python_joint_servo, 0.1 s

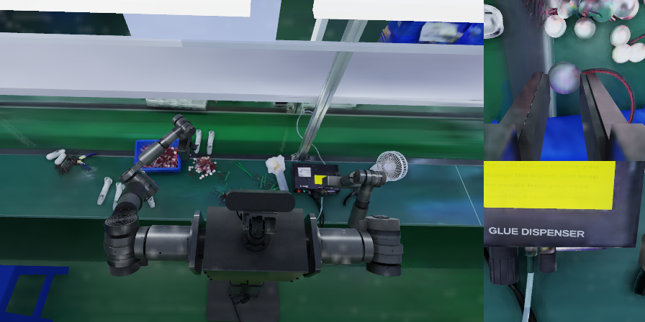R joints 114 -73 -77 -119 20 127 -2, 376 -418 113, 30 0 -95, -2 -100 -1, 80. L joints -132 -76 140 -81 -39 101 45, 563 324 72, 1 0 -100, -100 1 -1, 14. Camera -174 49 1324, 49 -1 -87, 1 -100 2
right.servo_j([1.983, -1.272, -1.346, -2.080, 0.341, 2.221, -0.029])
right.gripper.move(0.080)
left.servo_j([-2.308, -1.329, 2.441, -1.422, -0.689, 1.757, 0.788])
left.gripper.move(0.014)

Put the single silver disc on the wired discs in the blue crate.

right.servo_j([1.987, -1.277, -1.354, -2.077, 0.334, 2.220, -0.025])
left.servo_j([-2.339, -1.319, 2.421, -1.444, -0.714, 1.806, 0.759])
left.gripper.move(0.010)
